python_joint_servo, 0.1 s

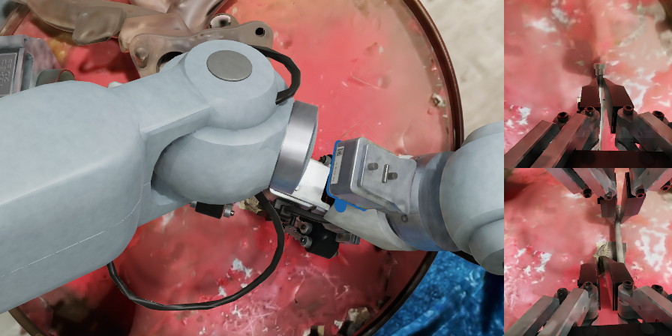R joints 2 86 -81 92 76 -24 20, 306 298 25, 14 68 -72, 98 -20 0, 9. L joints 162 17 -94 -119 -167 -41 -56, 336 340 31, 15 18 -97, 96 -25 10, 7. Camera 145 201 701, 29 16 -94, 4 -99 -15
right.servo_j([0.038, 1.494, -1.417, 1.613, 1.328, -0.416, 0.346])
right.gripper.move(0.009)
left.servo_j([2.831, 0.295, -1.636, -2.085, -2.906, -0.717, -0.970])
left.gripper.move(0.007)

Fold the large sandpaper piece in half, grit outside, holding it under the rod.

right.gripper.move(0.000)
left.servo_j([2.838, 0.291, -1.632, -2.087, -2.905, -0.722, -0.960])
left.gripper.move(0.000)
